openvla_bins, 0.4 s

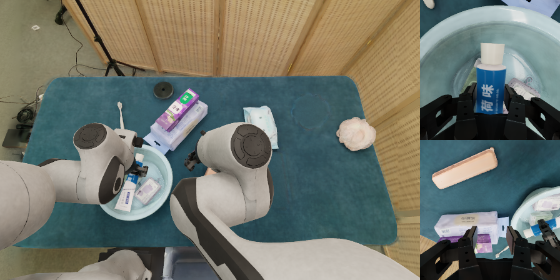R -34 32 661, -30 7 95, -70 66 -27, 42. L -265 114 794, -2 38 93, 98 18 -6, 37. Camera 854, 0 -37 -93

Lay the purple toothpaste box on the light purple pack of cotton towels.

128 128 128 128 128 128 125 128 128 128 129 128 128 161
